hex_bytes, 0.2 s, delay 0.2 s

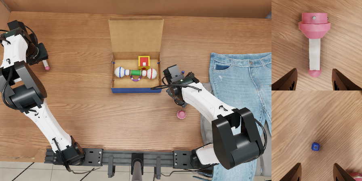R 200 855 277, 23 95 21, 69 0 -73, 35. L -452 843 455, -8 98 18, 90 0 43, 40. Camera 910, 0 94 33, 100 0 0

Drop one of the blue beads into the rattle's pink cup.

800800800800800800A10800800800800800800926
